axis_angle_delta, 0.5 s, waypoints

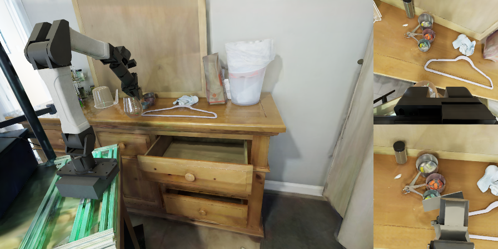R 381 -51 127, 57 -9 -82, 14 -97 21, 7. Camera -425 -466 385, 88 20 -44, 17 -98 -10

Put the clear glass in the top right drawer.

position: -8.4 -18.4 0.7; rotation: 0.00 -0.43 -0.90 13.8; gripper: 0.0
